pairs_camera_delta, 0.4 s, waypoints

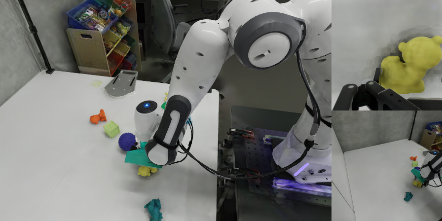R -76 238 901, -5 74 67, -98 -16 11, 88. Camera 813, 0 -72 -70

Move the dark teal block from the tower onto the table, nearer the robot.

position x=+4 y=-117 z=-90 rotation rx=+0.2 ry=+3.1 rz=+2.4
